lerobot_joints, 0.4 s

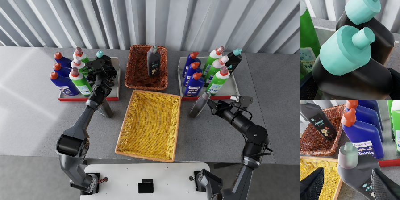R joints -31 63 -61 51 61 -38, 304 -305 255, 81 34 -48, 12 -89 -43, 57. L joints -17 111 -92 52 34 -65, 546 234 172, 82 23 -52, 26 -96 -1, 81. Camera -4 -8 926, 44 -1 -90, -2 -100 1
{"right_j1.pos": -31.2, "right_j2.pos": 63.1, "right_j3.pos": -61.2, "right_j4.pos": 51.2, "right_j5.pos": 61.3, "right_j6.pos": -38.1, "right_grip.pos": 58, "left_j1.pos": -16.7, "left_j2.pos": 111.2, "left_j3.pos": -91.8, "left_j4.pos": 51.7, "left_j5.pos": 33.8, "left_j6.pos": -64.8, "left_grip.pos": 82}

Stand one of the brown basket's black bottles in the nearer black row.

{"right_j1.pos": -28.7, "right_j2.pos": 63.6, "right_j3.pos": -60.1, "right_j4.pos": 50.5, "right_j5.pos": 57.8, "right_j6.pos": -37.1, "right_grip.pos": 56, "left_j1.pos": -16.5, "left_j2.pos": 112.7, "left_j3.pos": -90.3, "left_j4.pos": 51.3, "left_j5.pos": 34.3, "left_j6.pos": -65.8, "left_grip.pos": 99}
